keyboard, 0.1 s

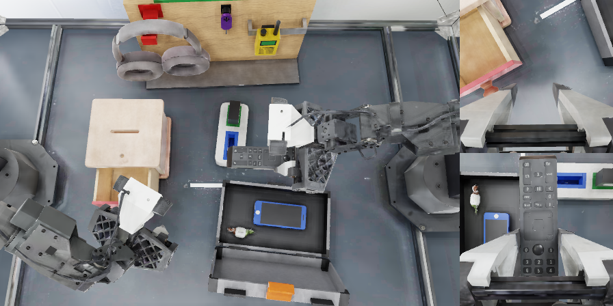R 99 640 189, -47 88 4, 6 -1 100, 41. L -149 689 66, 20 90 40, 88 2 -48, 42. Camera 792, 1 96 30, 100 -1 0

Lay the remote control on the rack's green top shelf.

R> a2 r5 w7 q1 x15 L> d4 e2
